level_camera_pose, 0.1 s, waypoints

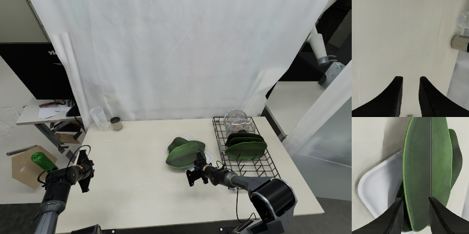R 129 805 424, -29 73 61, -27 -68 68, 28. L -359 676 334, -12 81 57, -16 -58 80, 19. Camera 913, 2 72 70, 100 -3 0
R532701356471573561473432568028 L410669333488581557484442580019

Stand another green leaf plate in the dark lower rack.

R530709359471571564470430565028 L410669333488581557484442580020
